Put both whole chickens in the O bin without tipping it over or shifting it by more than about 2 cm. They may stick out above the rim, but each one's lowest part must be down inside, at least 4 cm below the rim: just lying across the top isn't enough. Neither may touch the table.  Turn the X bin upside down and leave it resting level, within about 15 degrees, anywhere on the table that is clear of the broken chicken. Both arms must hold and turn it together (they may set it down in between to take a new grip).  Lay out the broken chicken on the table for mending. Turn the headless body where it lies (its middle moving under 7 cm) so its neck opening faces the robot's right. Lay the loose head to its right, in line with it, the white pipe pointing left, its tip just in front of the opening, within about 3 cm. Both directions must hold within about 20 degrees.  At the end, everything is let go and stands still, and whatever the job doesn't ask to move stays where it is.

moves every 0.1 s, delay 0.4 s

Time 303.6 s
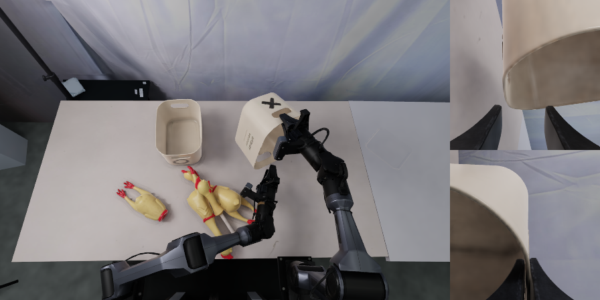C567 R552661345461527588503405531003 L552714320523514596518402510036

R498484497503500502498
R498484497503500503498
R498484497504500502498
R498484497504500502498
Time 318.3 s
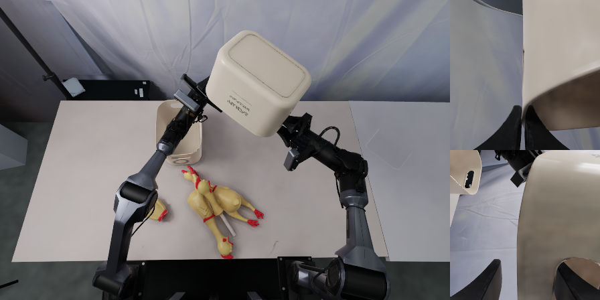C567 R545651335429516569494402518034 L503642372559437551577526442003

R502510505498500499477 L497499502
R502510504 L497499502
R502510504 L497499502
R502510505 L498499502
R502510505 L497499502
R502510504 L497499502
R502510504 L498499502
R502510504 L498499502
R502510504 L498499502
R502510505 L498499502
R502509504 L498499502
R502508503 L498499501
R502508502 L498499501
R502508502 L498498501
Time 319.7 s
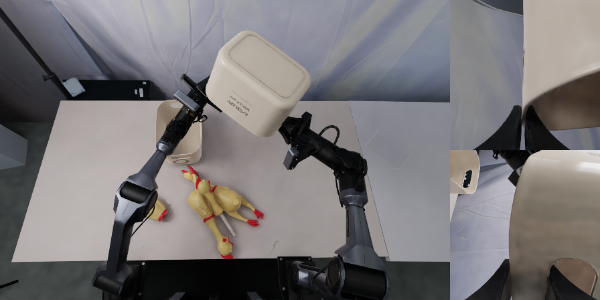C567 R545651336429516569495402518024 L503642372559437551578526443003

R502508502 L498498500
R502508502 L498499500
R502508502 L498499501
R502508502 L498498500
R502507502 L498498500
R502506501 L498498500
R501505501 L498497500
R501505501 L498497499
R502505501 L498497499
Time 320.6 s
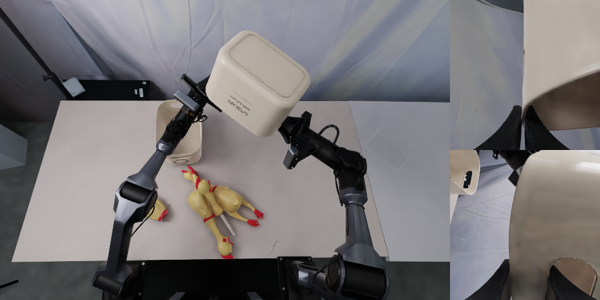C567 R545651337429516569496402519024 L503642372559438551578526443003

R502505501 L498497499
R501505501 L498496499
R501505501 L498496499
R501499501500501500490 L498499499501501499530
R502493501501501501490 L498501499501501499530
R501487500502501503490 L499509499502500500519
R500476498504501505490 L504522500502499503500
R501477498504501504490 L505545499493499515500
R501478499504501504490 L505567501483498527500
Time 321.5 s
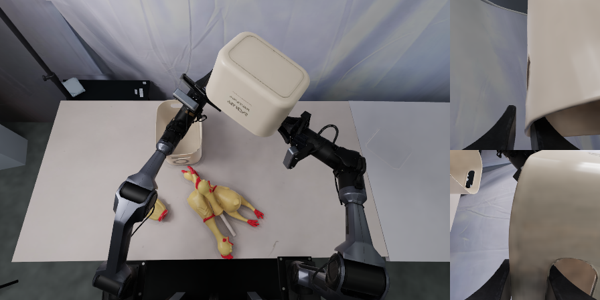C567 R545653337429518568495402520024 L502641372557436552578523441021

R501479499504501504490 L494575492478498535500
R500480498504501504490 L484573483477499537500
R500480498504501504490 L469558469480500533500
R500480498504501504490 L458546460483501529500
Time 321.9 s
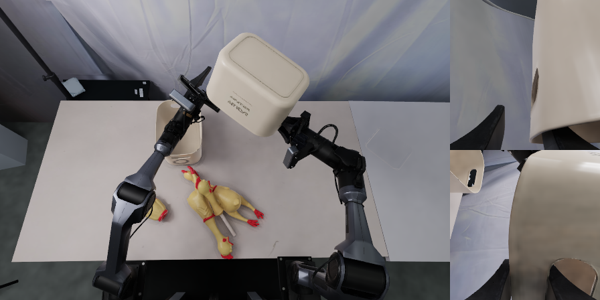C567 R545653338430518569495402520023 L500644371558439554577521439031

R500481498504501503490 L451540455485501527500
R500481498504500503490 L449538453486501526500
R500483498503500503490 L468534468490501520500
R500484498503500502490 L487530484494501514500
